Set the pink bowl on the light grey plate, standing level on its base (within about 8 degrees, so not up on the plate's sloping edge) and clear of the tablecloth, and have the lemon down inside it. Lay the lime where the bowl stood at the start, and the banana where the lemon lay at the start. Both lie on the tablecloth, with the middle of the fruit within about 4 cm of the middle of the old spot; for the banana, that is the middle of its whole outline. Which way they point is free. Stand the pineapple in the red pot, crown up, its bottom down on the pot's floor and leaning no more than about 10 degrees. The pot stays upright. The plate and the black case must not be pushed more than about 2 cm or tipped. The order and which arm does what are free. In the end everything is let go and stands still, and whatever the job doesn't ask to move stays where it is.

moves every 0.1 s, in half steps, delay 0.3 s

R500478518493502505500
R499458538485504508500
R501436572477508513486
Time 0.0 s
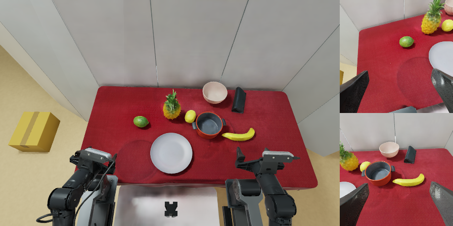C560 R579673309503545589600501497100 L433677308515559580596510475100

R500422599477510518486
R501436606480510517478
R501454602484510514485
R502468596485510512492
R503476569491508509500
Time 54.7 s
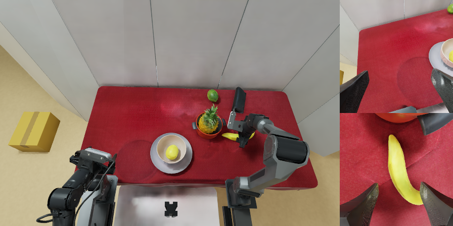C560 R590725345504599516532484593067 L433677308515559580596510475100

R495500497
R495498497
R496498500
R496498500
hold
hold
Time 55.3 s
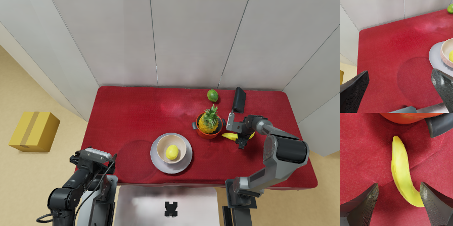C560 R589726345504599516530484594067 L433677308515559580596510475100

hold
hold
R503520508
R507542517
R508558520
R509564522
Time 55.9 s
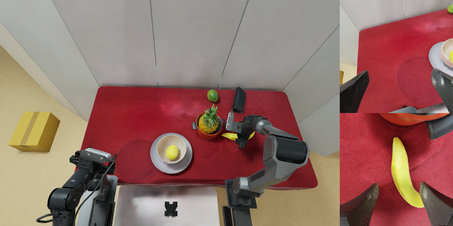C560 R589726345504599516529484594067 L433677308515559580596510475100

R506556519
R506550514
R505532507502504501460
R505518503502504501460
R504510500500506500460
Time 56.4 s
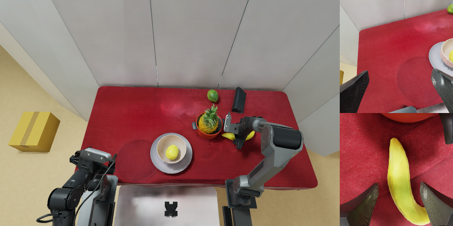C560 R589737348504599515527484595067 L433677308515559580596510475100

R504508497500506500463
R504508497499504502464
R504508497499504502464
R503506499499504502464
R502484496
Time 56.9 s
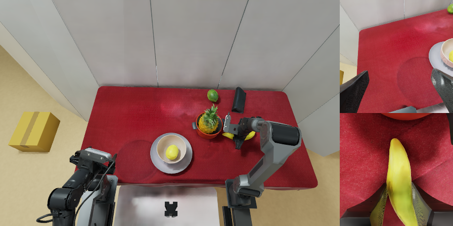C560 R590738349504599516528483595037 L433677308515559580596510475100

R502462496
R502440496
R500424500
R500442504
R500466504
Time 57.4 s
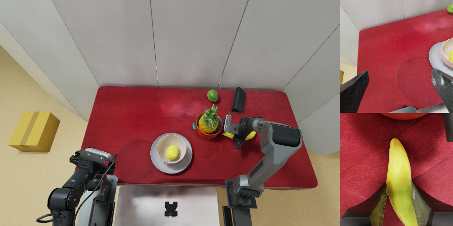C560 R590735348504599516529484594036 L433677308515559580596510475100

R499484506
R500486509
R500486509
R500486509
R501490507
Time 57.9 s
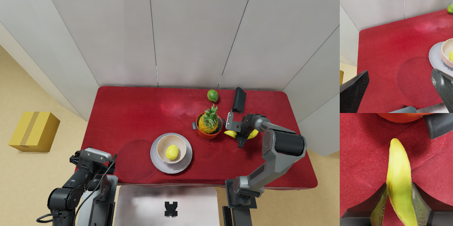C560 R590729347504599514529485594036 L433677308515559580596510475100

R500494504
hold
hold
hold
hold
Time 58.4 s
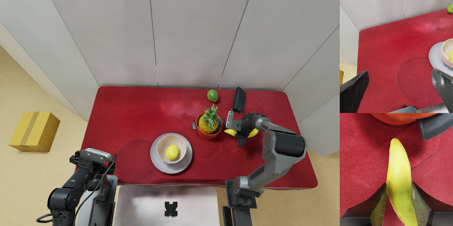C560 R590727348504599516529483594036 L433677308515559580596510475100

R503474506503498499490
R506448510505498498490
R509410522508496497490
R510388528510496498490
R502376535511494497490
R495374540513494498490
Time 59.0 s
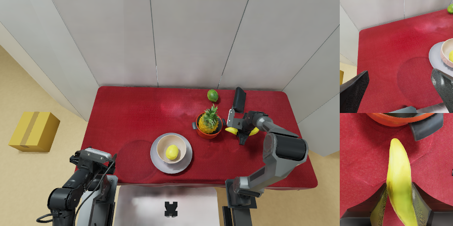C560 R591720351505598519528480594036 L433677308515559580596510475100

R479380550513492498490
R463386558514490498490
R441402566513490500490
R427414570514490503490
R421446565510494503490
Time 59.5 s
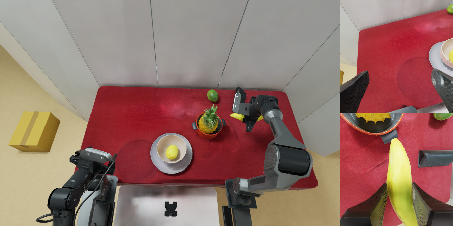C560 R590694361505596529523471593036 L433677308515559580596510475100

R423472557505494503490
R428490553504496502490
R455498535
R451506533500498500490
R443512536499498502490
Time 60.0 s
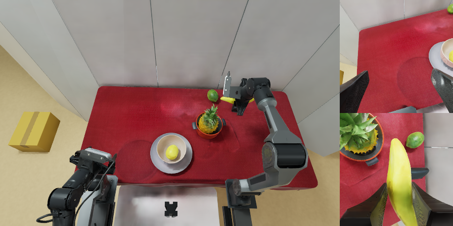C560 R574681374500593537517463591036 L433677308515559580596510475100

R429514542499496502490
R422522541497496501490
R420528537497496501490
R420532533496496500490
R445526523
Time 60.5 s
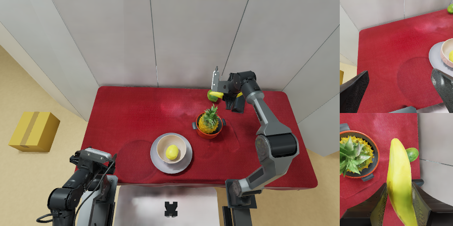C560 R561682381497593538515463592036 L433677308515559580596510475100

R447530520496498500490
R442536517494498499490
R427544519494496499490
R445536514494498499490
R448540509495498497490
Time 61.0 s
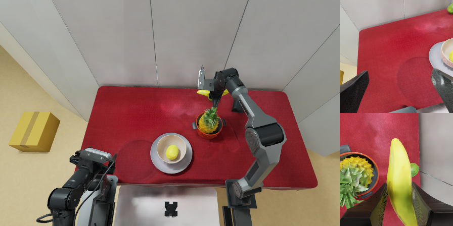C560 R548687386495594535512466593036 L433677308515559580596510475100

R446548504493498496490
R434556502490496497490
R450546501493496496490
R456550493491498495490
R455558486491498495490
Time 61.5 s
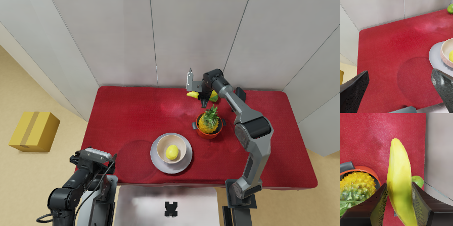C560 R536695387494595530509471595036 L433677308515559580596510475100

R449570480489498494490
R462556487491498495490
R469562482494498495490
R474570477494498495490
R473582470492496494490
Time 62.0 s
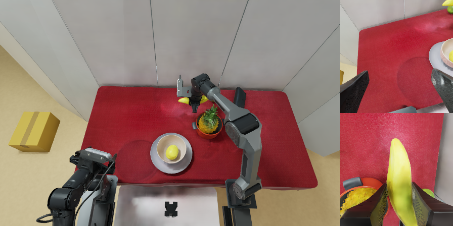C560 R526706383496597522505478597036 L433677308515559580596510475100

R479566476494496495490
R486572479496498495490
R490578484497498496490
R492586485497498496490
R495570488
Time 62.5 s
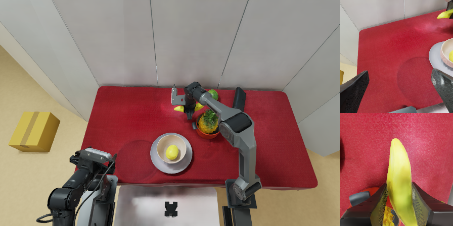C560 R522716379498598518503482598036 L433677308515559580596510475100

R497560492
R497554496
R498552499
R499548497
R499538497
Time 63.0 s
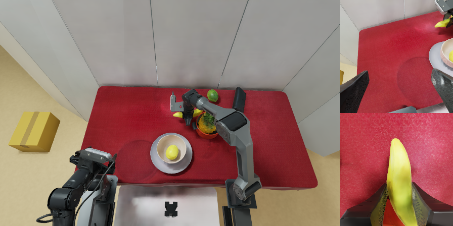C560 R522728377498599516502484599036 L433677308515559580596510475100

R499534497
R499532497
R500534496
R502534496
R502534496
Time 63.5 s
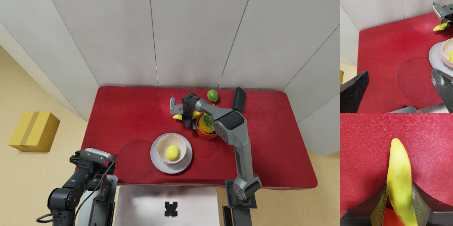C560 R521733377498599517502483599036 L433677308515559580596510475100

R502528496
R503522495
R503516495
R502514496499500497522
R502514496499500497522
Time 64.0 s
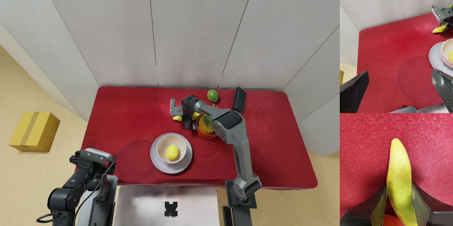C560 R521737377498599517502483599036 L433677308515559580596510475100

R502514496499500497519
R502510496
R499508497
R499506497
R499506497
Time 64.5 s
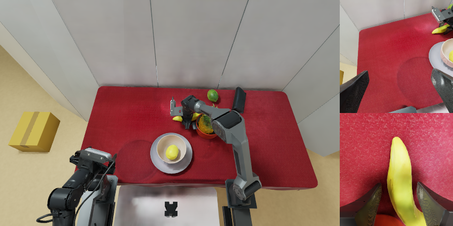C560 R522738377499599516502484599057 L433677308515559580596510475100

R499506497
R499506497
R499506497
R499504497
R499504497
R499504497
R501504498
R501504498
R499504497
R499504497
R499504497
R499504497
R499504497
R499472493
R500440487
R501398480
R501360480
R501360485
R498372490
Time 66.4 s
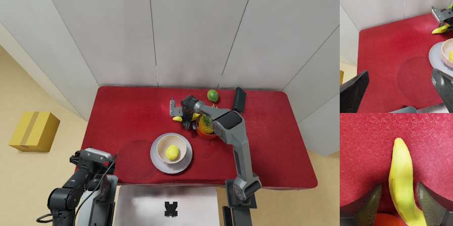C560 R521733375500599517501483599057 L433677308515559580596510475100

R499398493
R501418494
R500442496
R499456497
R498466499
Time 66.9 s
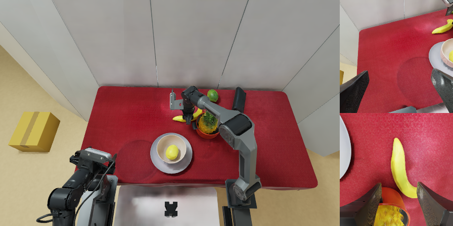C560 R522714374501599516503484599057 L433677308515559580596510475100

R497468501
R497468501
R497468501
R497474501
R500484500
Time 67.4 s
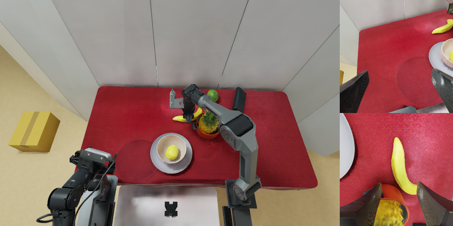C560 R522712373501599516502484599057 L433677308515559580596510475100

R500494500
hold
hold
hold
hold
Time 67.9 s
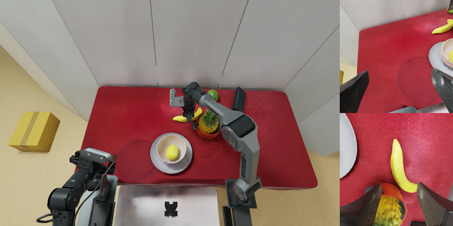C560 R521709373500599517502483599057 L433677308515559580596510475100

hold
hold
hold
hold
hold
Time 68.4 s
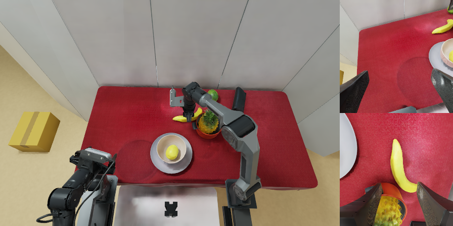C560 R521709373500599517502483599057 L433677308515559580596510475100

hold
hold
hold
hold
hold
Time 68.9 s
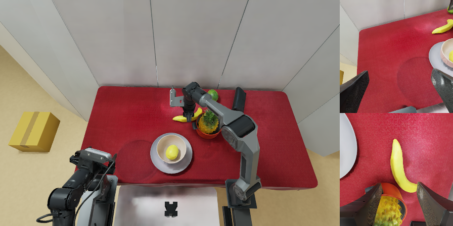C560 R521709373500599517502483599057 L433677308515559580596510475100

done
